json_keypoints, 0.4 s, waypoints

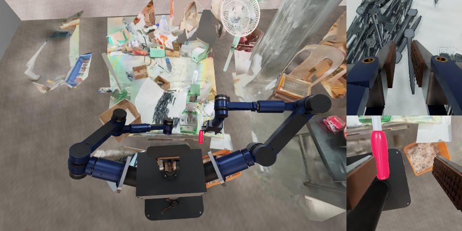R 233 -264 376, 11 -2 -99, -19 -98 0, 62. L 516 32 61, 70 5 -71, 5 -100 -1, 17. Camera -186 -16 1457, 46 -1 -89, -5 -100 -1
{"right": {"points": [219.7, -261.2, 495.0, 240.8, -224.0, 375.7, 225.6, -304.2, 375.9]}, "left": {"points": [431.9, 26.3, 145.7, 517.3, 13.3, 60.4, 515.3, 50.4, 60.8]}}

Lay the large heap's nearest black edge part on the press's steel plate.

{"right": {"points": [219.9, -261.5, 495.0, 241.1, -223.3, 375.8, 225.7, -305.0, 375.9]}, "left": {"points": [433.7, 13.0, 145.0, 518.9, 0.7, 59.5, 516.9, 36.5, 59.9]}}
